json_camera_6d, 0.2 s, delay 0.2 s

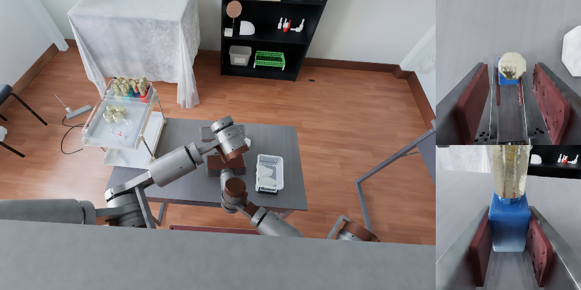R 22 4 907, -7 -64 76, 100 -7 4, 22. L 21 -27 854, 3 10 99, 100 -5 -2, 32. Base. Head 3 58. Camera 790, 0 -53 -85
{"right": {"position": [0.022, 0.004, 0.907], "rotation": [-0.025, -0.765, -0.643, 0.997, -0.066, 0.040], "gripper": 0.022}, "left": {"position": [0.021, -0.027, 0.854], "rotation": [-0.051, -0.994, 0.097, 0.998, -0.054, -0.025], "gripper": 0.032}, "base": [0.000, 0.000, 0.000], "head": [0.052, 1.013]}

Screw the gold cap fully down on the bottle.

{"right": {"position": [0.022, 0.004, 0.907], "rotation": [-0.025, -0.765, -0.643, 0.997, -0.065, 0.039], "gripper": 0.000}, "left": {"position": [0.024, -0.029, 0.854], "rotation": [-0.198, -0.934, 0.296, 0.980, -0.189, 0.057], "gripper": 0.033}, "base": [0.000, 0.000, 0.000], "head": [0.051, 1.011]}
